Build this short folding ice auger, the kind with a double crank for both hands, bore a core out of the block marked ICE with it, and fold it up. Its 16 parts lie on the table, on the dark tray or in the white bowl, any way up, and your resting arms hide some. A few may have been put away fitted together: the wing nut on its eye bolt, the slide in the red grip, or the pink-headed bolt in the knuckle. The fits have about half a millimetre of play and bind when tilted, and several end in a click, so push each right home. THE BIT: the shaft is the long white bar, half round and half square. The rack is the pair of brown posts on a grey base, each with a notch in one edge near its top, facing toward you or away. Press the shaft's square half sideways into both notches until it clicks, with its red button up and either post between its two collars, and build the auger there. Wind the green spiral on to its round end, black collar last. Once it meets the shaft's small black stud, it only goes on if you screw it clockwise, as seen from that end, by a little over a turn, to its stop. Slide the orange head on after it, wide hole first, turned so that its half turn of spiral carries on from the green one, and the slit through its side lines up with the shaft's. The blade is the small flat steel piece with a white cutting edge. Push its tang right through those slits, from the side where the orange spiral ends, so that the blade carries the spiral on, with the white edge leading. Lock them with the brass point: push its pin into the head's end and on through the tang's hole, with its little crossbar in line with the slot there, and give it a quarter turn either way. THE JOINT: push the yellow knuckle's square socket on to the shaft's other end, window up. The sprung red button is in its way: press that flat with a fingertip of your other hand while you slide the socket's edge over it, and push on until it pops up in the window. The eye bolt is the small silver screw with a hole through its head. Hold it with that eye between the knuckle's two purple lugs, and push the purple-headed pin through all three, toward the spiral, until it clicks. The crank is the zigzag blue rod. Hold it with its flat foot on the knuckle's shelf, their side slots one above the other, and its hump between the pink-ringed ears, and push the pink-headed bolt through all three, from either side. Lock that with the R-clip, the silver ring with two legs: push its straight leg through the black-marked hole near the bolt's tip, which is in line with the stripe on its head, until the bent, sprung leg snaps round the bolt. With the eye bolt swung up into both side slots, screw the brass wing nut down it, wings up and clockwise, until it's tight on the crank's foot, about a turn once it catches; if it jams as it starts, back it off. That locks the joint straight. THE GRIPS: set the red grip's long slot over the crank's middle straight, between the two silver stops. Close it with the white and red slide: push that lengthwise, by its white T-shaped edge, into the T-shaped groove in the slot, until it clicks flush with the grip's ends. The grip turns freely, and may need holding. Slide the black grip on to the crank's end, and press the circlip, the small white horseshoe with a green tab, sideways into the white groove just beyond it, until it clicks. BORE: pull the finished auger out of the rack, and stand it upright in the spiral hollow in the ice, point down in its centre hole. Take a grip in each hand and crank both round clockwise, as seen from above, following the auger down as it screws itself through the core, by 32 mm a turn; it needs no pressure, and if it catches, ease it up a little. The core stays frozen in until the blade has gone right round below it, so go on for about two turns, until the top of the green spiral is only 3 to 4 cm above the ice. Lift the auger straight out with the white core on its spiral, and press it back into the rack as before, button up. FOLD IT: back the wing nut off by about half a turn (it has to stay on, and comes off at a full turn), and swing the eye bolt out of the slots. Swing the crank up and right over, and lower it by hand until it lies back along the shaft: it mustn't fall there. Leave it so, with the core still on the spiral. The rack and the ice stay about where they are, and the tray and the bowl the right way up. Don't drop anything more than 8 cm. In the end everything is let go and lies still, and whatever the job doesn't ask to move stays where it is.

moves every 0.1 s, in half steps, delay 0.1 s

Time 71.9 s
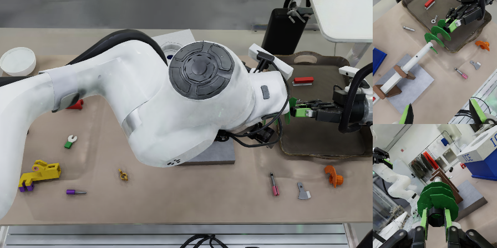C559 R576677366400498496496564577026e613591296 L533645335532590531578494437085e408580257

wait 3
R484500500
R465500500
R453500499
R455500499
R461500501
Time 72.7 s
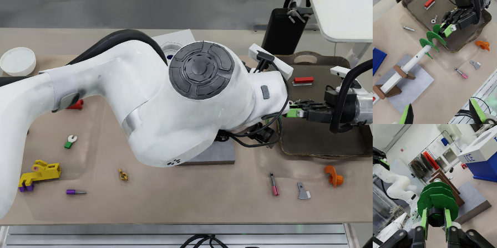C559 R569677366400498496496564577026e611590294 L533645335532590531578494437085e408580257

R459500500
R463500499482500500490
R471500499465500500490
R485498501439500498490
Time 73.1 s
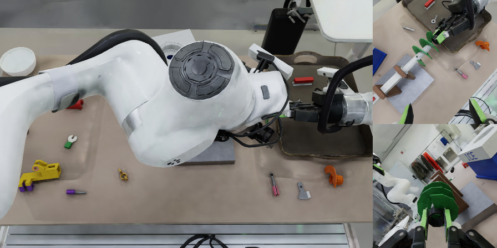C559 R561677365400498496496573568026e609589293 L533645335532590531578494437085e408580257

R491498502414500498490
R495496503408500496490
R496498501408500496490
R494498501408500496490
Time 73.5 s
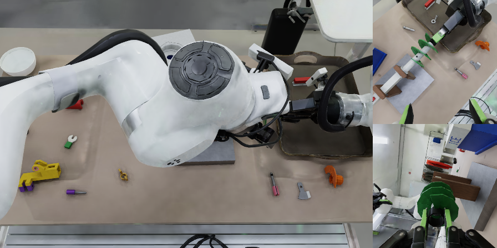C559 R560677365400498497498600505026e608589292 L533645335532590531578494437085e408580257

R494498501408500498490
R496498501410500499490
R495498503410498497490
R495496503408498496490
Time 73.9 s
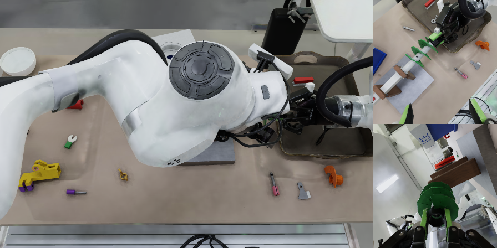C559 R559677365400498498500579439026e608588291 L533645335532590531578494437085e408580257

R493496502408498496490
R496498501408500496490
R496498501408500496490
R496498501410500497490
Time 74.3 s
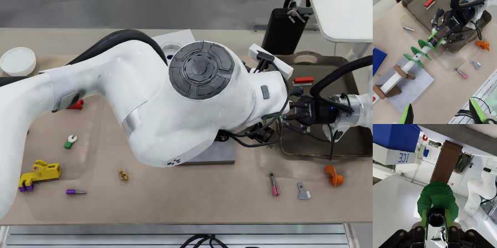C559 R558677366400500498502527404026e607588290 L533645335532590531578494437085e408580257

R496498501410500499490
R496498501408500498490
R495498503408500496490
R495498503410498497490
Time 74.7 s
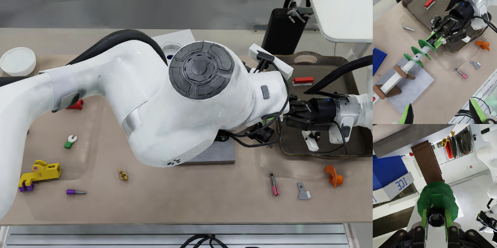C559 R557677366400500498501458409026e607587290 L533645335532590531578494437085e408580257

R496498501410498497490
R496498501408498496490
R496498501408498498490
R496498501408498498490
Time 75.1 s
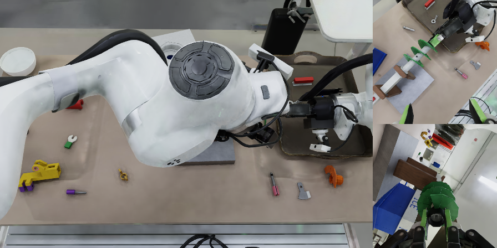C559 R556677366400501498500409459026e607587290 L533645335532590531578494437085e408580257

R498500501410498499490
R495498503410498497490
R496498501408498496490
R498498501449498498490
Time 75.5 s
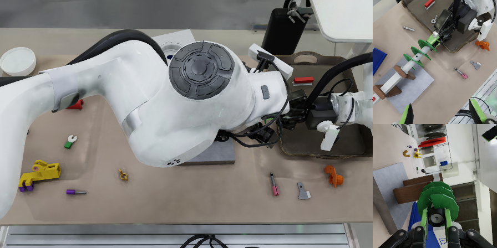C559 R555677365400501497499404529026e606588290 L533645335532590531578494437085e408580257

R501498502492500500490
hold
hold
hold
